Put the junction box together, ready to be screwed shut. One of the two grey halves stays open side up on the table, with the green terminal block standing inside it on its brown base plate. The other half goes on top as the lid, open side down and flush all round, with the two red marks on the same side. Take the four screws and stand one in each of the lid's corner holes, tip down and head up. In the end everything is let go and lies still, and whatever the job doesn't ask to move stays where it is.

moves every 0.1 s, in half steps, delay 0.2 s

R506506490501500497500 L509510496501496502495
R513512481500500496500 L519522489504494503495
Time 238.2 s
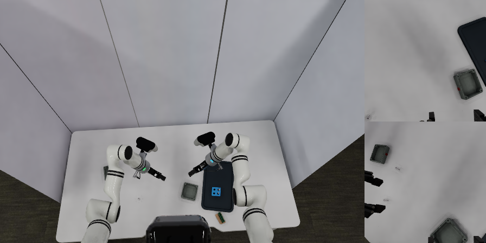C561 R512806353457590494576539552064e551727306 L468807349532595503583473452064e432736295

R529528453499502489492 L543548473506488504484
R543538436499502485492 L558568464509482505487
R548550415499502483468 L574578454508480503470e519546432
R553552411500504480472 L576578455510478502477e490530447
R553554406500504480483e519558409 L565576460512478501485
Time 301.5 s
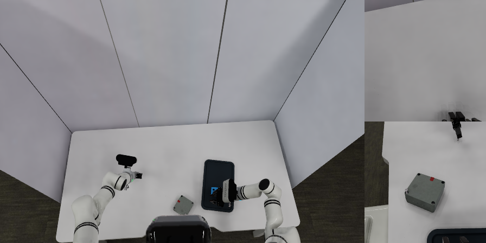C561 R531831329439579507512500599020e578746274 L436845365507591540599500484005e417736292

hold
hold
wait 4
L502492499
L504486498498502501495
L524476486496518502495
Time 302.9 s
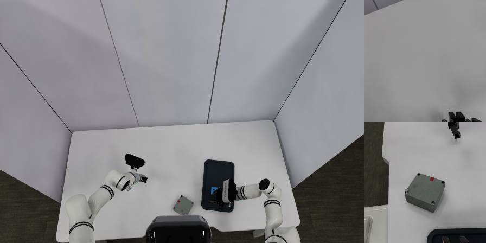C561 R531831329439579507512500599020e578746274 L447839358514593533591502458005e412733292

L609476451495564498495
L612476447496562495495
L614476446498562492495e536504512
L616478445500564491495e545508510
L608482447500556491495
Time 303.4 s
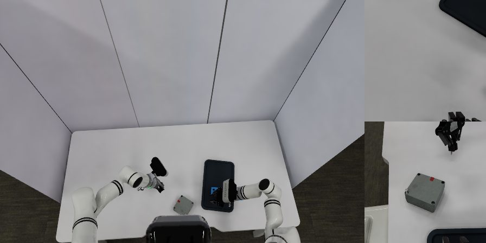C561 R531831329439579507512500599020e578746274 L474834345529594517552499415006e417730297

L602484450502552490495
L571498467501536493495
L543512478500520496495
L519514489499508498495
L513510494
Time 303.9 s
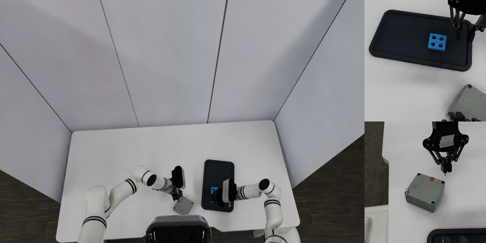C561 R531831329439579507512500599020e578746274 L495831334539592503511499401006e427731299

L507504501
L504500500
L507498501
L504498500
L504498500
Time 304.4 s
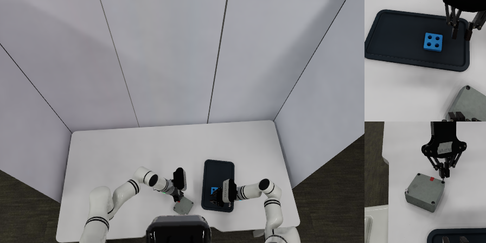C561 R531831329439579507512500599020e578746274 L496834333540592502509498400006e430732298

L504498500
hold
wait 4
L500502500
L501502497
L501504497
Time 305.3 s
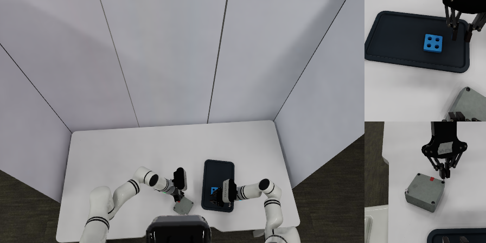C561 R531831329439579507512500599020e578746274 L497833333540592502509498400006e430732298

L499506498
L497510499
L499510498
L501510497
L501508497
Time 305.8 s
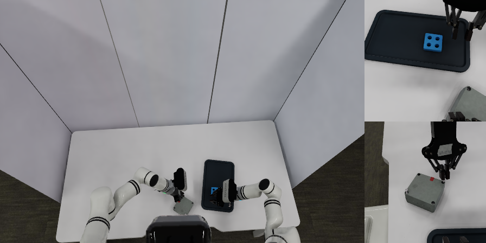C561 R531831329439579507512500599020e578746274 L497835333540592502508499400006e431733298

L499504498
hold
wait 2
L498496501
L498490501
L496488502
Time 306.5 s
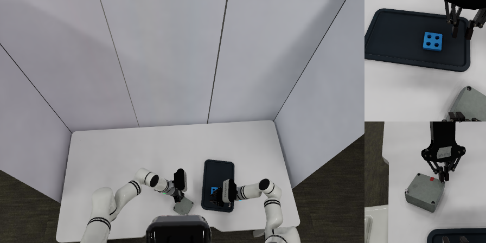C561 R531831329439579507512500599020e578746274 L497835333540592502509499400006e432733298

L494488501
L493494499
L495500498
L495502498
L496502500
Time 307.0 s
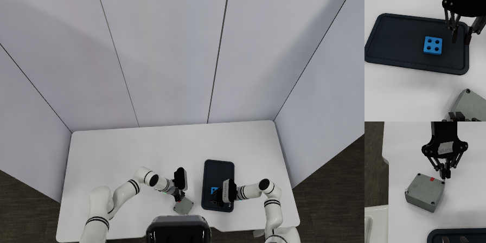C561 R531831329439579507512500599020e578746274 L498833333541591502509499400006e430732298

L496502500
L496502500
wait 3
L497504499
L497506499
L500508500
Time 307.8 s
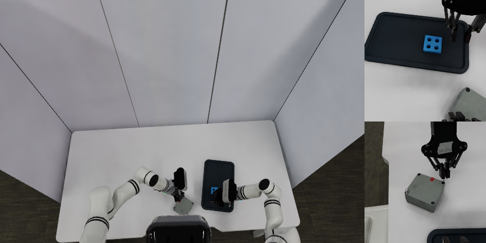C561 R531831329439579507512500599020e578746274 L497833333540592502509499400006e430732298

L505508497
L508508498
L506506499
L504506500
L504504498
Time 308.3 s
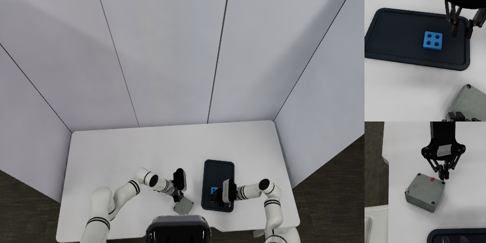C561 R531831329439579507512500599020e578746274 L496835333540592502509499400006e431733298

L506500499
L506498499
L506498499
L506498499
L504498500
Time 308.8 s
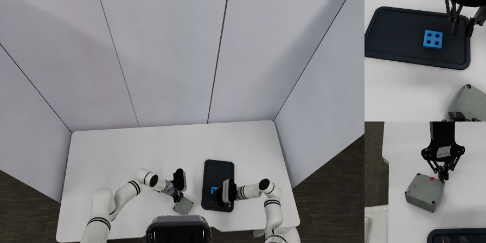C561 R531831329439579507512500599020e578746274 L496836333540592502509498400006e432733298

L504500500
hold
hold
hold
hold
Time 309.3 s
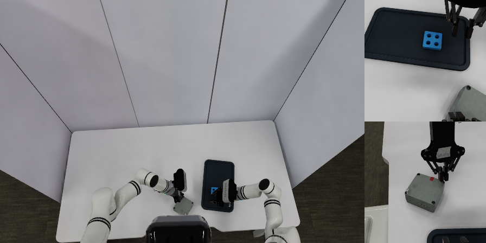C561 R531831329439579507512500599020e578746274 L497836333540592502509498400006e432733298

L500492500
L500486500
L494486501
L491488500
L491494500
L493500499
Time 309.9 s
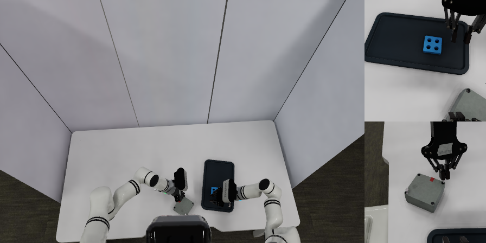C561 R531831329439579507512500599020e578746274 L498833333541591502509499400006e430733298

L493504499
L495502498
L495502498
L495502498
L496502500
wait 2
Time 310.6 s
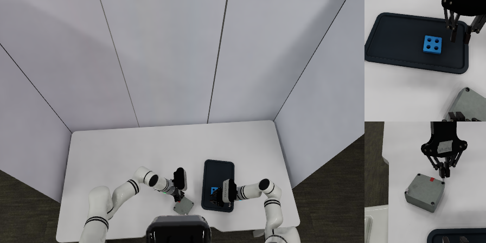C561 R531831329439579507512500599020e578746274 L497832333540591502509499400006e429732299

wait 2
L502502499
L504504498
L506504499
L508502498
L508500498
L507502501
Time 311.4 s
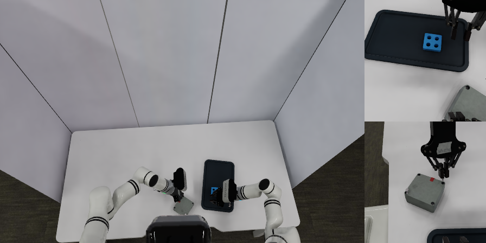C561 R531831329439579507512500599020e578746274 L497833333540592502509498400006e430732298

L504506500
L506506499
L508506498
L506506499
L506504499
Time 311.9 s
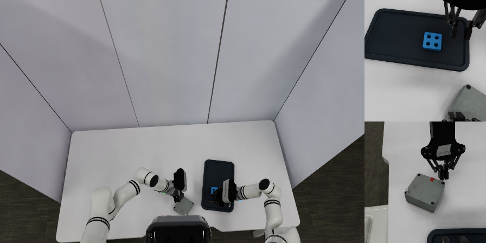C561 R531831329439579507512500599020e578746274 L497835333540592502509499400006e431733298

L507500501
L507498501
L505496502
L505498502
L506498499
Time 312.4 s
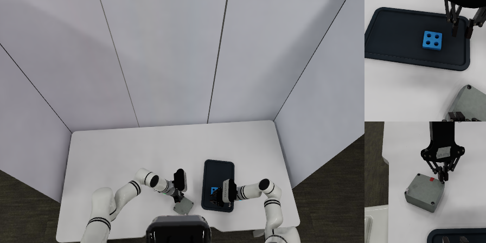C561 R531831329439579507512500599020e578746274 L497836333540592502509498400006e432733298

L504498500
hold
hold
hold
L500494500
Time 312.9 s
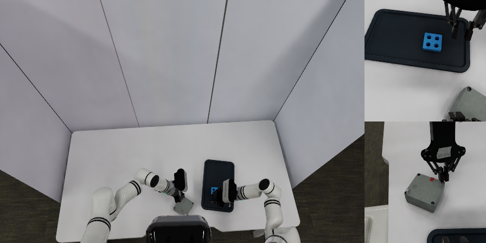C561 R531831329439579507512500599020e578746274 L498835333540592502509498400006e432733298

L500488500
L498486501
L494486501
L494492501
L494498501
L496502500
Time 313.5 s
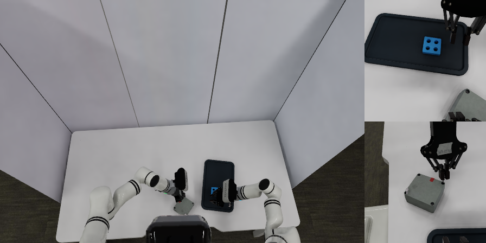C561 R531831329439579507512500599020e578746274 L498832333541591502509499400006e430732298

L496502500
L495502498
hold
hold
hold
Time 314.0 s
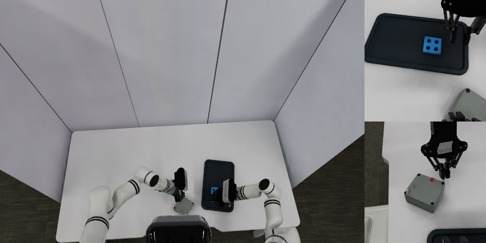C561 R531831329439579507512500599020e578746274 L498832333540591502508499400006e430732299

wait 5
L500502500
L501502502
L501506502
L504506500
L504508500
L504508500
L504506500
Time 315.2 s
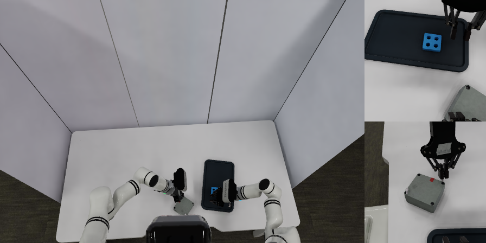C561 R531831329439579507512500599020e578746274 L497834333540592502509498400006e430733298

L505506502
L505504502
L504502498
L504498500
hold
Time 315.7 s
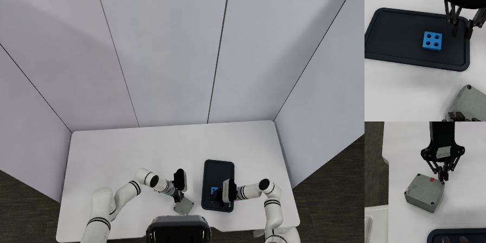C561 R531831329439579507512500599020e578746274 L497836333540592502509498400006e432733298

hold
hold
L499500503
L497500504
L497500504
hold
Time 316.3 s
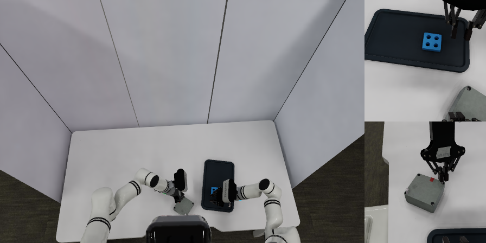C561 R531831329439579507512500599020e578746274 L497835333540592502509498400006e432733298

L501496502500500500514
L501494502500500500507
L500488500
L499484498
L492480479499498503508
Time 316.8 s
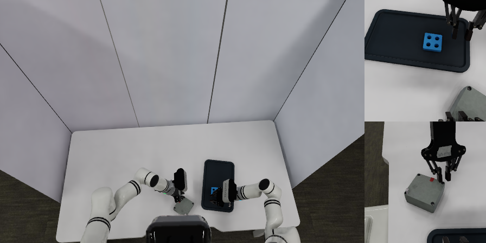C561 R531831329439579507512500599020e578746274 L497835333540592502509498400014e431733298

L484478461500494504508
L476484434502492508506
L467490416502490513500e446496488
L472500413502492513500e463506482
L479506428502492510500
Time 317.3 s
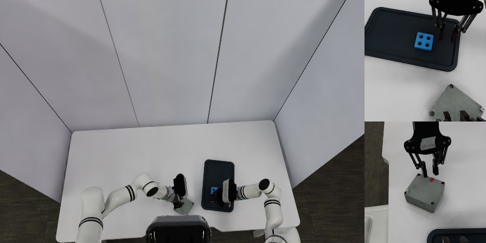C561 R531831329439579507512500599020e578746274 L495830322536593504516498401020e422732297

L489514454501496506500
L500516476
L503510492
L502506495
hold
